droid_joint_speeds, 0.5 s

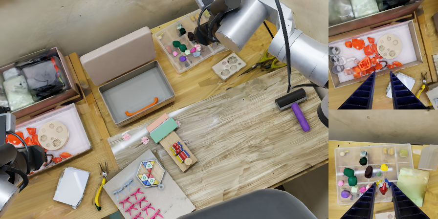R joints -63 -47 56 -66 -62 58 -65, 556 -238 44, 43 7 -90, 17 -99 0, 32. L joints -36 86 -42 -122 66 63 47, 367 303 112, 34 -6 -94, -17 -99 0, 30. Camera 181 19 957, 21 -7 -97, -32 -95 0

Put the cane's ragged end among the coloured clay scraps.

[0.02, 0.04, 0.02, 0.05, 0.02, -0.05, -0.01, 0.74, 0.00, 0.00, 0.00, 0.00, 0.00, 0.00, 0.00, 0.71]
